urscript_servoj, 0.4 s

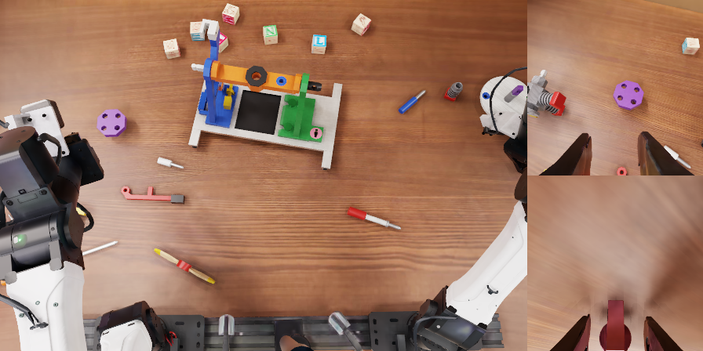R joints -29 133 100 -65 24 -70, 322 -506 19, -31 -28 -91, 68 -73 0, 34. L joints 17 55 50 -33 0 -1, 296 345 241, 75 23 -61, 30 -95 0, 31. Camera 37 35 886, 30 0 -95, -1 -100 -1
servoj([-0.5071, 2.3195, 1.7399, -1.1378, 0.4143, -1.2267]) # right
rq_move(165) # right
servoj([0.2929, 0.9634, 0.8711, -0.5769, -0.0078, -0.0154]) # left
rq_move(172) # left

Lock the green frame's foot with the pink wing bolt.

servoj([-0.5048, 2.3158, 1.7325, -1.1357, 0.4207, -1.2240]) # right
rq_move(255) # right
rq_move(169) # left
